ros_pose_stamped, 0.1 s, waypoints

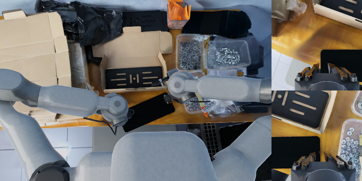R 308 -166 30, 0 0 -100, 37 -93 0, 27. L 225 61 30, 0 -1 -100, 38 -93 0, 26. Camera 91 1 1241, 21 0 -98, -2 -100 0
right_pose: {position: {x: 0.3080, y: -0.1659, z: 0.0297}, orientation: {x: -0.982, y: -0.190, z: -0.002, w: 0.001}}
right_gripper: {position: 0.0265}
left_pose: {position: {x: 0.2245, y: 0.0615, z: 0.0296}, orientation: {x: 0.981, y: 0.192, z: -0.002, w: 0.002}}
left_gripper: {position: 0.0260}

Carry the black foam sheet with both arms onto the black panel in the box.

right_pose: {position: {x: 0.3070, y: -0.1658, z: 0.0264}, orientation: {x: -0.982, y: -0.190, z: -0.004, w: 0.002}}
right_gripper: {position: 0.0256}
left_pose: {position: {x: 0.2241, y: 0.0626, z: 0.0267}, orientation: {x: 0.982, y: 0.190, z: 0.000, w: 0.000}}
left_gripper: {position: 0.0252}
